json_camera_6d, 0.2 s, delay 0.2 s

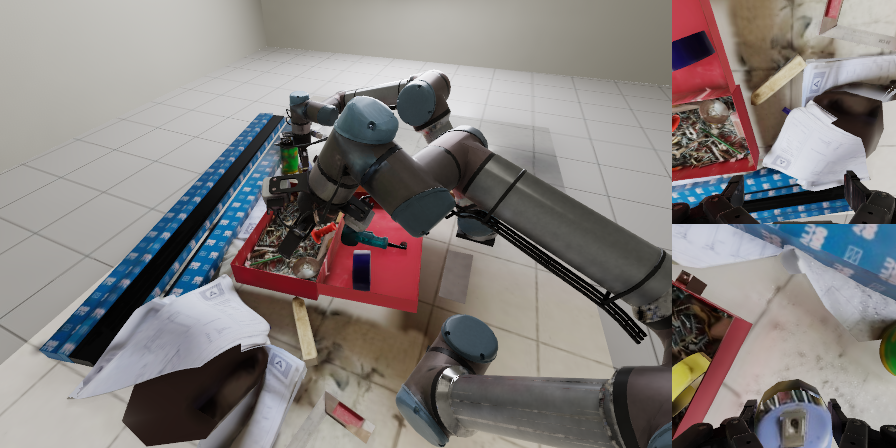R -139 -246 1424, 0 75 66, -22 -64 73, 65. L -81 32 647, -42 54 73, -40 61 -68, 87. Camera 872, 0 -75 -66
{"right": {"position": [-0.139, -0.246, 1.424], "rotation": [-0.975, 0.146, -0.165, -0.220, -0.644, 0.732], "gripper": 0.065}, "left": {"position": [-0.081, 0.032, 0.647], "rotation": [0.817, 0.576, 0.037, -0.400, 0.611, -0.684], "gripper": 0.087}}

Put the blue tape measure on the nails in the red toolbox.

{"right": {"position": [-0.159, -0.261, 1.246], "rotation": [-0.976, 0.144, -0.166, -0.220, -0.648, 0.729], "gripper": 0.025}, "left": {"position": [-0.081, 0.032, 0.647], "rotation": [0.817, 0.576, 0.037, -0.400, 0.611, -0.684], "gripper": 0.088}}
